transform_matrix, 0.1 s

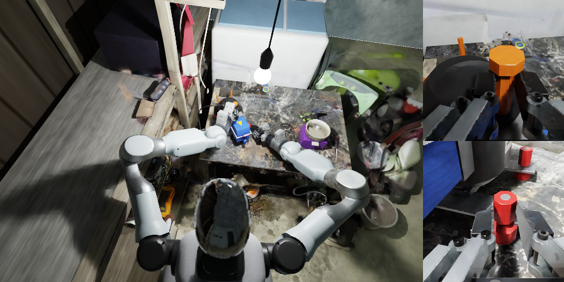R 700 -164 50, 72 61 -34, 64 -77 -2, 20. L 733 -74 199, 89 -34 -32, -35 -94 3, 16. Camera -97 19 1188, 52 2 -85, 3 -100 -1
right matrix: 0.267 0.642 0.719 0.700 0.204 -0.767 0.609 -0.164 0.942 -0.016 -0.336 0.050; gripper: 0.020
left matrix: 0.310 -0.346 0.885 0.733 -0.081 -0.937 -0.338 -0.074 0.947 0.033 -0.318 0.199; gripper: 0.016

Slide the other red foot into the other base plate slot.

right matrix: 0.268 0.641 0.719 0.714 0.206 -0.767 0.607 -0.160 0.941 -0.015 -0.338 0.049; gripper: 0.007
left matrix: 0.303 -0.358 0.883 0.730 -0.077 -0.933 -0.351 -0.079 0.950 0.038 -0.310 0.202; gripper: 0.000
